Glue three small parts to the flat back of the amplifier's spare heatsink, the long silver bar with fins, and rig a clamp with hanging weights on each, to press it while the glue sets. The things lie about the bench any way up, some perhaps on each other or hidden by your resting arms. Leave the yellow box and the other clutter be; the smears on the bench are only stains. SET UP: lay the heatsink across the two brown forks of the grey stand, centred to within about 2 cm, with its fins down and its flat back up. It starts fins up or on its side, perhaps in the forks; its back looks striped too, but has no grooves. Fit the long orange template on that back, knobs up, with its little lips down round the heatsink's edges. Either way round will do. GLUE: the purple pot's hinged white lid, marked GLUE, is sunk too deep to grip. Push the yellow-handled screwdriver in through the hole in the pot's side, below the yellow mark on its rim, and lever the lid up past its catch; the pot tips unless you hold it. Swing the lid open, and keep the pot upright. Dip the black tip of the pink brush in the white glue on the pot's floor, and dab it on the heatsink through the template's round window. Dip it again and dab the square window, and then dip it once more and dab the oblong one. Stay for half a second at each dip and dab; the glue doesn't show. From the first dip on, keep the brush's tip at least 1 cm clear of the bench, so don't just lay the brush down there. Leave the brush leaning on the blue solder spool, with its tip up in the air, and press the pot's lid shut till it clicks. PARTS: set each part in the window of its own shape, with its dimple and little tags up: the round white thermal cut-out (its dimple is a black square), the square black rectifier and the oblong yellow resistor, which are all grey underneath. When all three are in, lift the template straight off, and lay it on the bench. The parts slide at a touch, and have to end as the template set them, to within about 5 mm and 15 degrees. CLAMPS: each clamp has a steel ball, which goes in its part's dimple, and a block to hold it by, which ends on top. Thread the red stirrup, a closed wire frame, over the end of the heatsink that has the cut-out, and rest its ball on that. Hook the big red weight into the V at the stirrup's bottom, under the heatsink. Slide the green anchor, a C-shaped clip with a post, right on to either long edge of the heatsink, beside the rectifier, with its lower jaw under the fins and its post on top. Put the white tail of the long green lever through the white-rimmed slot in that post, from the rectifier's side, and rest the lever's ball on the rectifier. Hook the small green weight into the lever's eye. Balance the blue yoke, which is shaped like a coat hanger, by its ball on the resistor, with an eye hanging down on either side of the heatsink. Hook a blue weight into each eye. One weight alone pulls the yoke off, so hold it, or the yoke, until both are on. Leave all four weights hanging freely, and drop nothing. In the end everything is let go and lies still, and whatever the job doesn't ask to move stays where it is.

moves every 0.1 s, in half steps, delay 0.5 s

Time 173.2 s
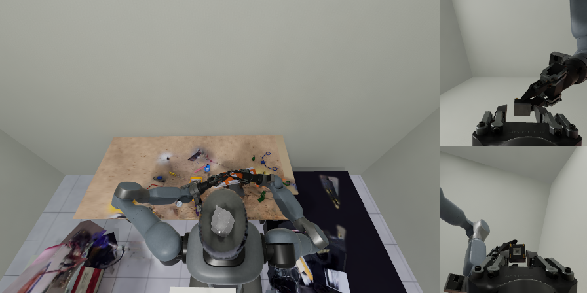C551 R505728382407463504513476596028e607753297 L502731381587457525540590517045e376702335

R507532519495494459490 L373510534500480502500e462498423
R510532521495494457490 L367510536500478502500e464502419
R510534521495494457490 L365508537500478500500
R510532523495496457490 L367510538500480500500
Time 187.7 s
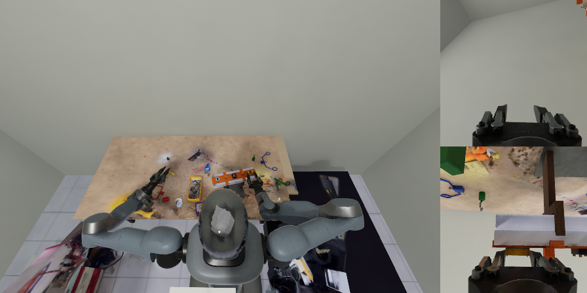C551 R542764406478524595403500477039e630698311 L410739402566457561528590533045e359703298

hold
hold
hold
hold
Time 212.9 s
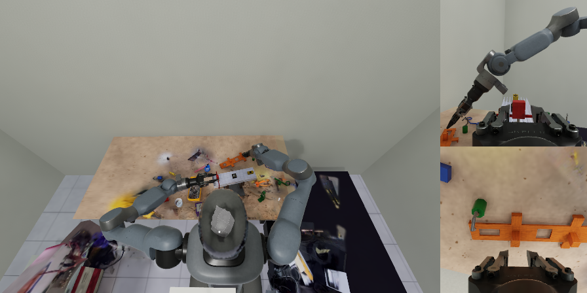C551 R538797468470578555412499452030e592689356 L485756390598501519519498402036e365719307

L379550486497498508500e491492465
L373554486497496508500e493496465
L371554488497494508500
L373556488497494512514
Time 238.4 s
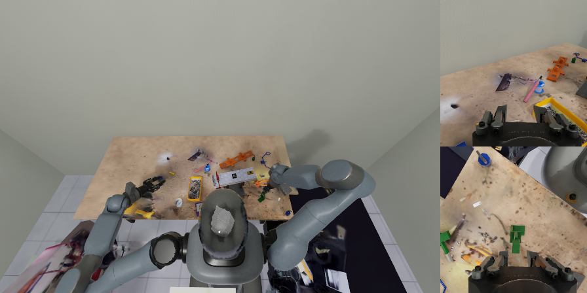C551 R565779376489598514417498445030e599631319 L400758391551549570581499441045e364704249

R500514506
R500514504
R500512504
R500512506
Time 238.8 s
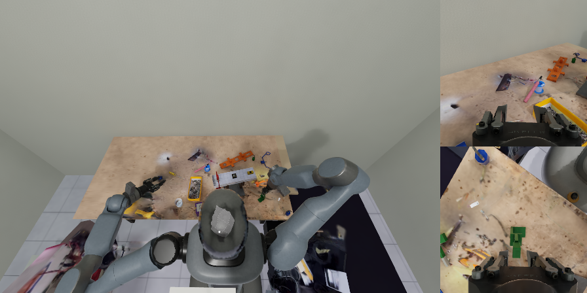C551 R564784376489598515416499446030e599634324 L400758391551549570581499441045e364704249

R500508504
R500508504e508510503
R500508504e510510503
R500506502502500500470
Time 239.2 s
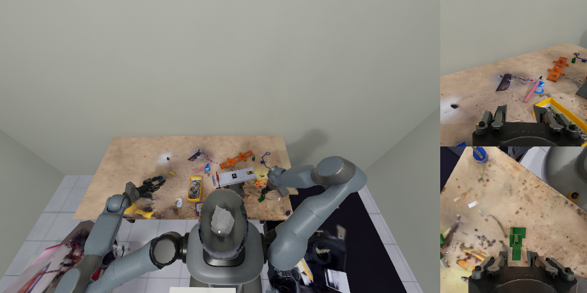C551 R564786377489598515416498446030e600636326 L400758391551549570581499441045e364704249

R502502502502500500470
R500500500500500500479
R500500500500500500487
R500500500500500500487
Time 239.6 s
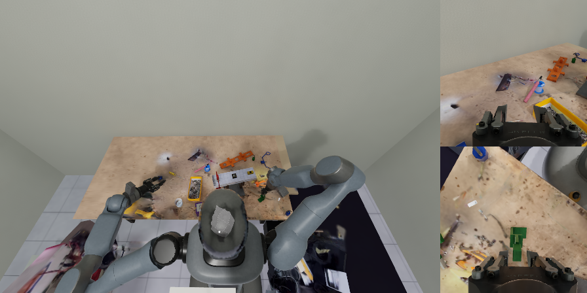C551 R564788377489598515416499446030e600637327 L400758391551549570581499441045e364704249

R500500500500500500487
hold
hold
hold
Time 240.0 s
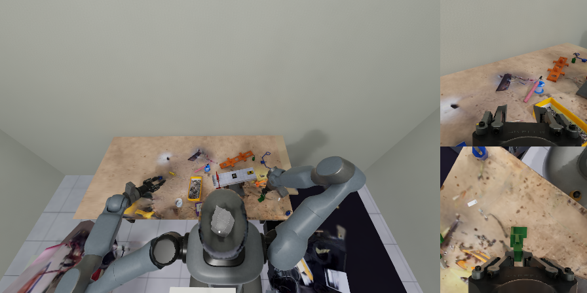C551 R564788378489598515416499446014e601637326 L400758391551549570581499441045e364704249

hold
R500478504
R500454506
R497444532504494496490
R498448550507488493490
R496446580509482487490
R494442598511480485490e432466525
R491438616513476485490e421468530
R494436622515476483490
R486440623513474485490
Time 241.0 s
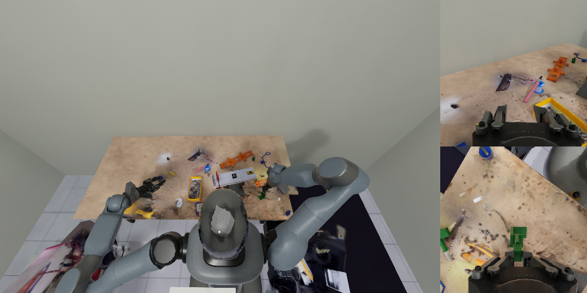C551 R564779382491598516418502442014e597632324 L400758391551549570581499441045e364704249

R475446616511472487490
R453458609508470495490e441504539
R434466601506468500490e446514544
R415478586500464504490
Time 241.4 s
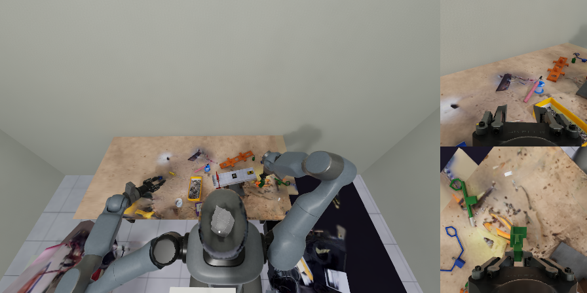C551 R562767403498597523430515430014e585627329 L400758391551549570581499441045e364704249

R400486574495460508490
R400490548493458507490e482540547
R410492527492460505490e493540538
R410492499488458505490
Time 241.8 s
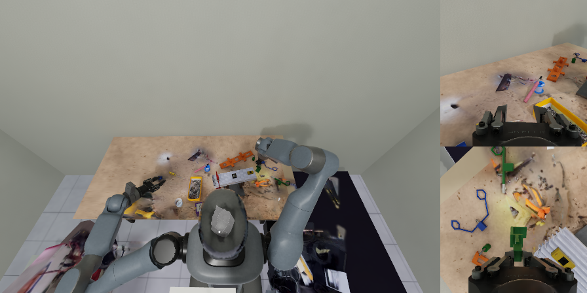C551 R553759423497596527448522417014e575628336 L400758391551549570581499441045e364704249

R409494481486452503490
R414494469484452501490
R419496463484454499490e484532529
R434496467488462499490e502532524
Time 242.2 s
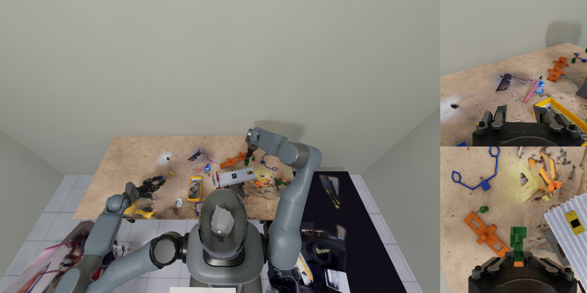C551 R532757432485597517478513403014e566634345 L400758391551549570581499441045e364704249

R444496469490472503490
R474498468494484502490
R491498463498492502490
R500498476e533502495
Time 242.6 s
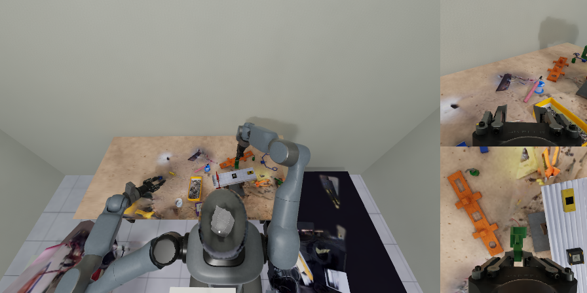C551 R517756425483599501509503400014e562638349 L400758391551549570581499441045e364704249

R499498490e526510502
R494500496
R496502498
hold
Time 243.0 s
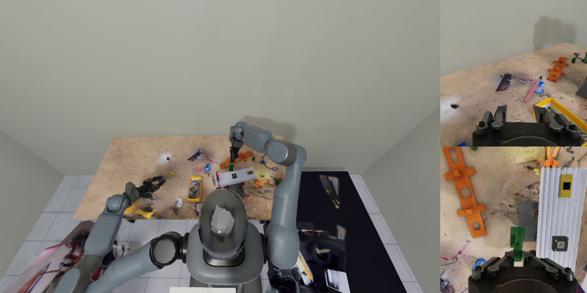C551 R510756418483598494522498402014e563641351 L400758391551549570581499441045e364704249

hold
hold
hold
R504500496
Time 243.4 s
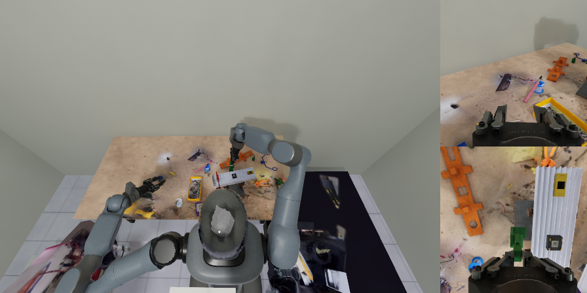C551 R510756417482598494522498403014e566641350 L400758391551549570581499441045e364704249

R507500493
R505498492
R503498492e522508500
R503500490e528512500
R499502486
R499502484
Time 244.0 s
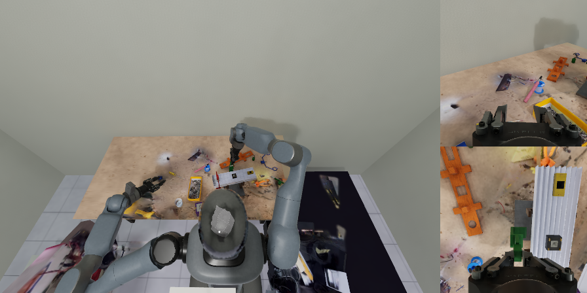C551 R510756416482598494522498403014e567641350 L400758391551549570581499441045e364704249

R503498488
R503494490
R503496490e522508498
R501500488e524510498
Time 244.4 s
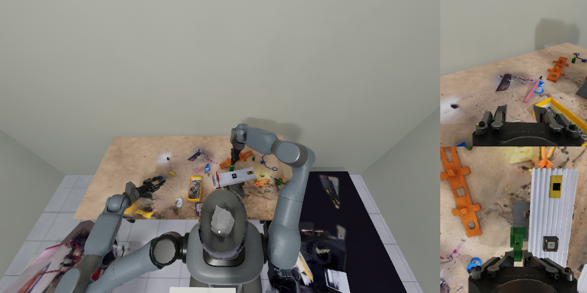C551 R511756415482598494522498402014e570642350 L400758391551549570581499441045e364704249

R499500484
R499500484
R501498488
R501498488
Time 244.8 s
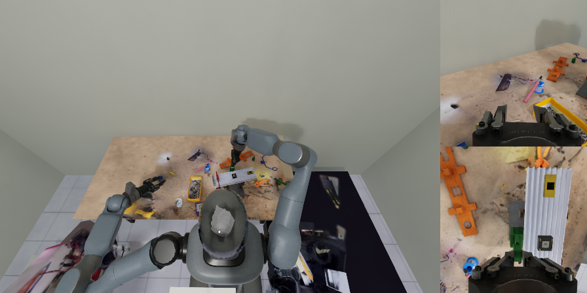C551 R512755413483598494522498403014e572641349 L400758391551549570581499441045e364704249

R501500488
R503500488e518506497
R503500488e518508497
R499500490
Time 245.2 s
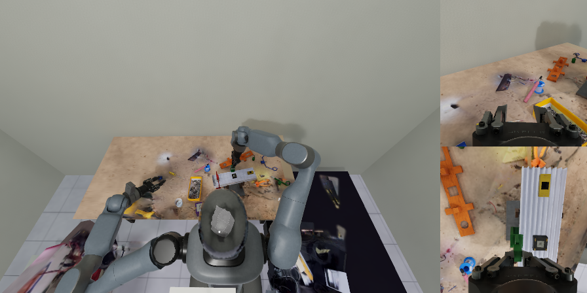C551 R512756410482598494522498403014e575642348 L400758391551549570581499441045e364704249

R498500494
hold
hold
hold
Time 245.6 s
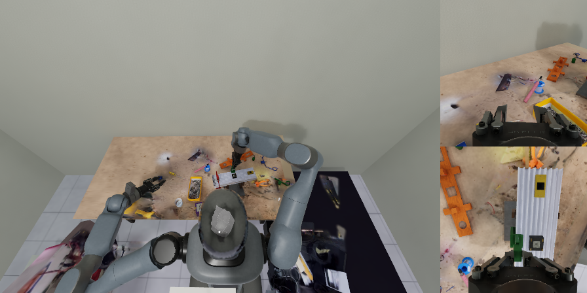C551 R513755408482598494522498402014e577642347 L400758391551549570581499441045e364704249

hold
R500500500500500498514
R500500500500500498511
R500500500500500500510
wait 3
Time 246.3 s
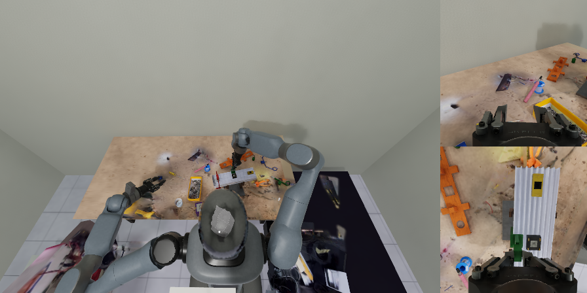C551 R513755407482598494522498402014e578642347 L400758391551549570581499441045e364704249

hold
hold
hold
R504476500
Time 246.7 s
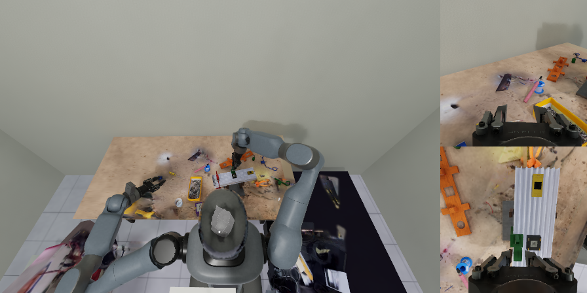C551 R513755407482598494522498402024e578641346 L400758391551549570581499441045e364704249

R508452503
R517444509502504500500
R525452510504510502500
R545480510504520504500
R561504509504528504500
R587524511506540506500
R601528514507548507500
R611536511507554509500
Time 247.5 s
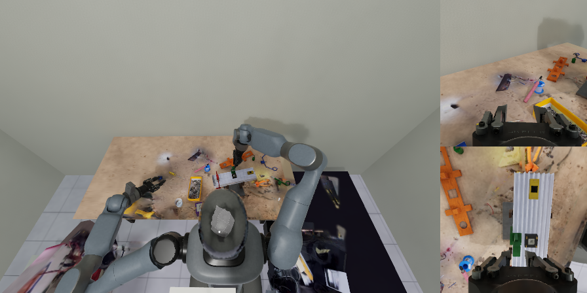C551 R516746408482598495519499402024e582639343 L400758391551549570581499441045e364704249

R606538508507554509500
R598542502509554509516
R588542499509554509516e561522445
R571544490509552509511e548516450
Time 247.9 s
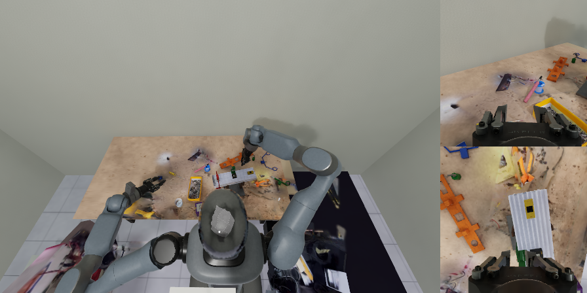C551 R533749412478597505492504400024e594641336 L400758391551549570581499441045e364704249

R563542489510550505500
R548546482509546507500
R540548479509544507500
R538550477511546507500e522518474
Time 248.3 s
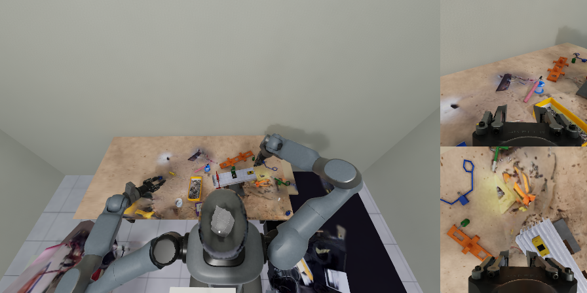C551 R553757414476595522453508412036e610648326 L400758391551549570581499441045e364704249

R538550477511550507500e514508481
R544554475512552505500
R544556475511552507500
R542560471511552507500
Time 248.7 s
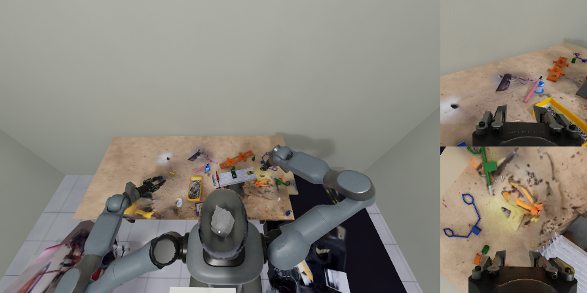C551 R565766413483591537425512436039e619654318 L400758391551549570581499441045e364704249

R542558473511554507500
R542558473511554509500
R544556475511554507500
R544558475511554507500
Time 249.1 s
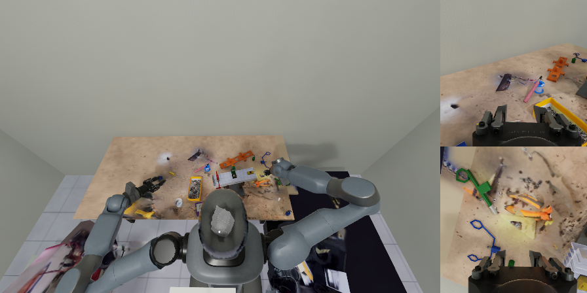C551 R575775410496586551406513470039e623660314 L400758391551549570581499441045e364704249

R542558477511552507500e500554528
R542556477511550507500e498556526
R544554479511550507500
R533542485508540505500
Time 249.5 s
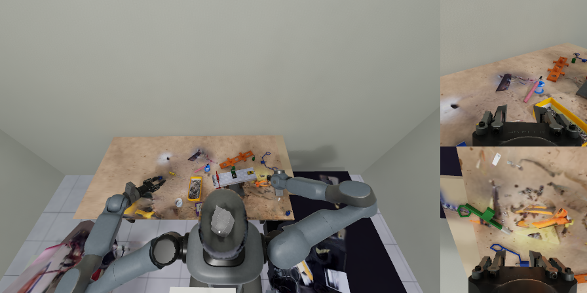C551 R585786406514581557401509511039e625668316 L400758391551549570581499441045e364704249

R525530492506528502500
R512514499504514500500e502524502
R506506498e504516494
hold
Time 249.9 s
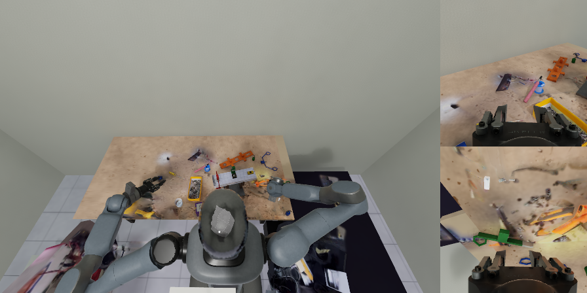C551 R594797401531577556412501547039e625677322 L400758391551549570581499441045e364704249

hold
hold
R511518513
R520532522
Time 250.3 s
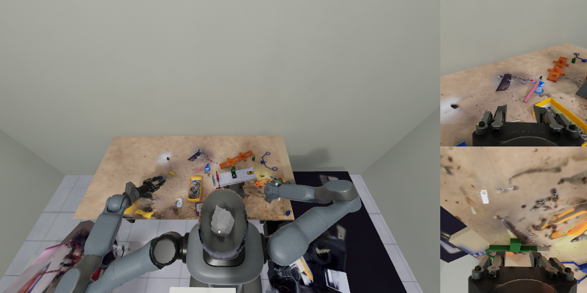C551 R597800400537576554418499558039e624682325 L400758391551549570581499441045e364704249

R519526518
R515520515e502522498
R509522517e502524498
R513524513
R509516511
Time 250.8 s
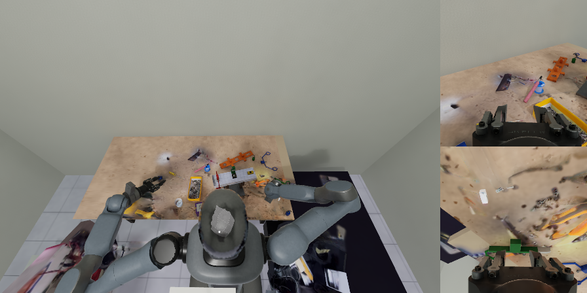C551 R598804402537576554418499558039e624684325 L400758391551549570581499441045e364704249

R505510510
R505510508
R503510508
R503510508e502516494
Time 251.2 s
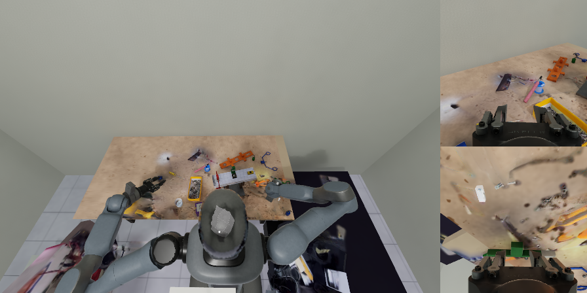C551 R601808405537576554418499558039e623687326 L400758391551549570581499441045e364704249

R503510508e504518494
R506508502
R504504502
R502504506
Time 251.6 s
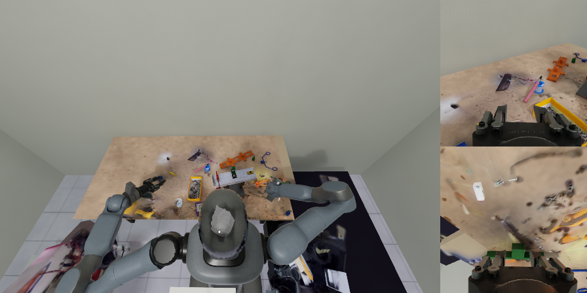C551 R603810406538576554419499558039e623689327 L400758391551549570581499441045e364704249

R500504504500500500461
R498502502500500500461
R498500502500500500472
R500500500500500500479
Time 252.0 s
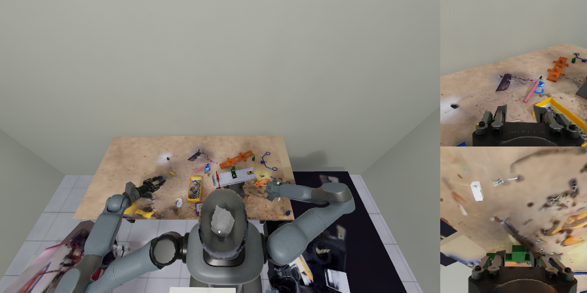C551 R603811407537576554419499558039e623691326 L400758391551549570581499441045e364704249

R500500500500500500479
R500500500500500500479
hold
hold
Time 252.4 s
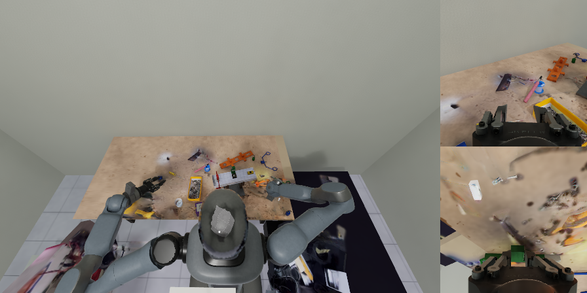C551 R603812408537576554418499558022e623691327 L400758391551549570581499441045e364704249

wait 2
R498486500 L522494498504500494486
R498470500 L544488496509502489486
R488450497498502506490 L571484492515504483489
R480440494495504510490 L583478493520504479500
R459422489490508519490 L603474490522504476500
R439410481486514527490e519482457 L615468489526504474500
R425394482484516531490e517486461 L628466486528506470500
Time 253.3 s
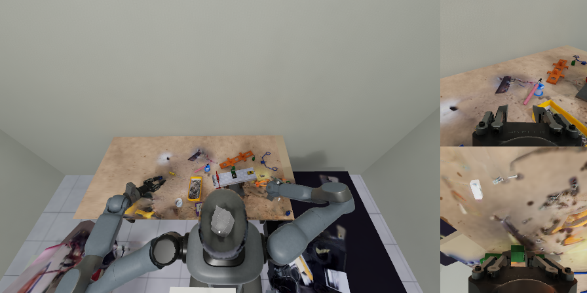C551 R603810407538576553419500558022e624690325 L404757391553545572581498441035e365705248

R422394478483516533490 L631466486528506470500
R425398480483516533490 L623468490524508474500e491530541
R431404480484516531490 L617472491520510479500e490534551
R441414485486514527490 L600476498515512487500
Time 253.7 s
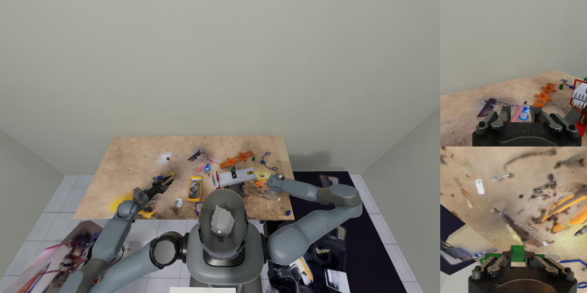C551 R596796403531584544423495564022e627685319 L423751390560524576579496439032e366708247

R445424488486514525490 L594478499511514491500
R445434488486514523490 L584482507506516496500
R445438490486514523490 L584484507504518500500e504546544
R443444487484514527490 L583486513501520508500e508550547
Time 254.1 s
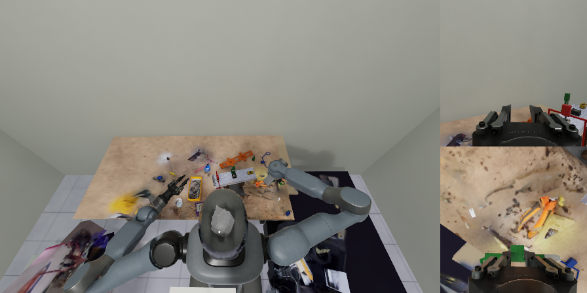C551 R581777397514595527434489574022e629682315 L447745388566498575575493434032e364713254

R443448489484514527490 L583488517497524512500
R443456491482514527490 L581488520495526516500
R441462491482514527490e489480515 L578492522493526517500
R441472491482514527490e489480515 L574496524494528520500
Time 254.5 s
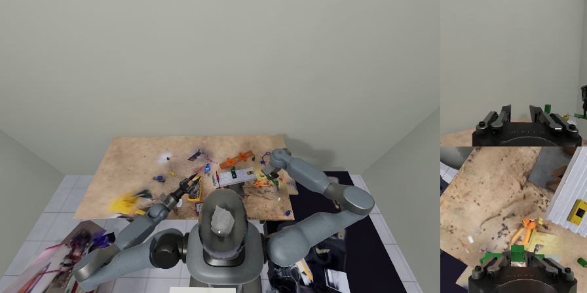C551 R568764392499599515444487582022e628679316 L464742389574493567567495426032e363719266

R442478493482514527490 L572498528494528520500
R436486493480514528490 L567510537492528521500
R432490493478514530490 L567518539492530523500
R434494495478514528490 L557522543492526523500
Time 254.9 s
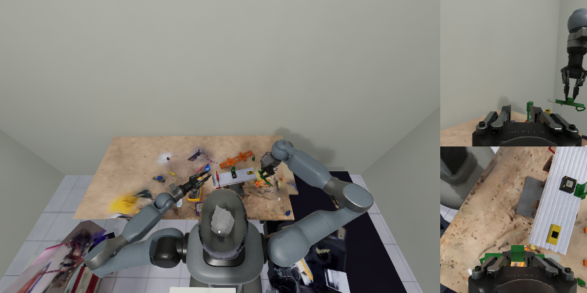C551 R555755389479598502455489589022e626677319 L481742392585506553553497415032e366729279

R442496497480514526490 L549524542492524521500
R446498496482512525490 L535522535495518518500
R448498494482510523490e493508513 L526518528497512514500
R446496494482510523490e493508513 L513510515498506506500
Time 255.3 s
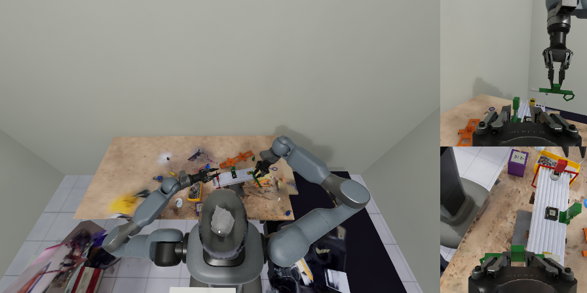C551 R541751386459591490465494594022e624677322 L495745397592523532534499406032e373738298

R446498496482512523490 L506502506
R450500496482510523490
R454500496484510521490
R473510506491506511490 Le490484505
